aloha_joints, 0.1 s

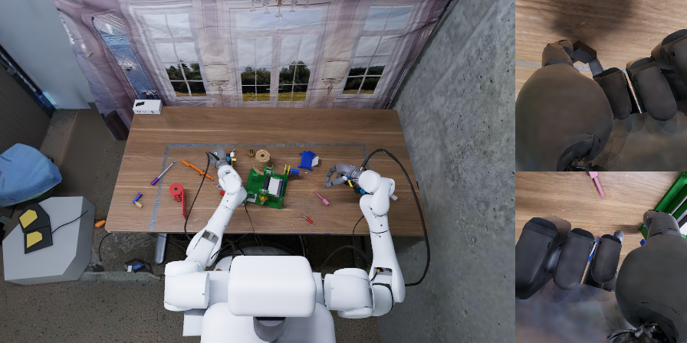R joints -57 -37 11 -126 -34 -28 77, 474 -269 181, -21 39 -90, -85 37 37, 32, tips -66 -140 234, -63 -180 234, -26 -135 139, -12 -144 129, 5 -151 122. L joints 33 3 27 -73 54 53 -3, 696 178 25, 27 -17 -95, 57 82 1, 25, tips -68 151 218, -68 186 218, -32 147 125, -13 153 117, 9 153 118. Camera -107 31 1335, 48 0 -88, 1 -100 1
[0.576, 0.045, 0.470, -1.277, 0.948, 0.929, -0.054, 0.27, -0.068, 0.151, 0.218, -0.068, 0.186, 0.218, -0.032, 0.147, 0.125, -0.013, 0.153, 0.117, 0.009, 0.153, 0.118, -0.987, -0.648, 0.194, -2.192, -0.597, -0.491, 1.342, 0.34, -0.066, -0.140, 0.234, -0.063, -0.180, 0.234, -0.026, -0.135, 0.139, -0.012, -0.144, 0.129, 0.005, -0.151, 0.122]

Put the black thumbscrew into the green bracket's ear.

[0.608, 0.185, 0.599, -1.487, 1.075, 0.962, -0.209, 0.00, -0.068, 0.151, 0.218, -0.068, 0.186, 0.218, -0.032, 0.147, 0.125, -0.013, 0.153, 0.117, 0.009, 0.153, 0.118, -0.987, -0.648, 0.194, -2.192, -0.597, -0.491, 1.342, 0.33, -0.066, -0.140, 0.234, -0.063, -0.181, 0.234, -0.026, -0.135, 0.139, -0.012, -0.144, 0.129, 0.005, -0.151, 0.122]
